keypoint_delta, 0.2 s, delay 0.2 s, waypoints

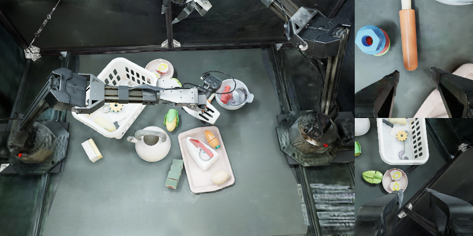R -33 554 606, -59 79 -13, -70 -44 56, 33. L 61 830 415, 16 95 26, 80 2 -60, 39. Camera 862, -2 90 44, 100 2 0

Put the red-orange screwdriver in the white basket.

R500500500503502496497499501 L503521509492502500499501494
